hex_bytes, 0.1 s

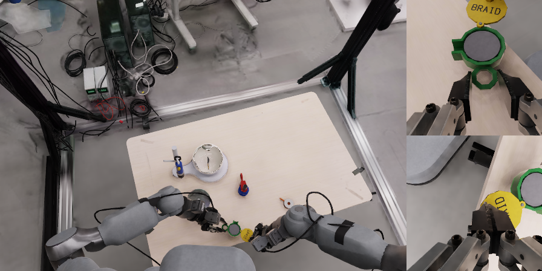R 210 1254 195, -38 92 -1, -57 -23 79, 3. L 112 1273 248, 68 72 -16, -22 0 -97, 27. Camera 1315, 2 89 46, 100 -2 0

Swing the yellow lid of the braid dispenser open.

7C98187F1800800800F66800800800800800800FFF
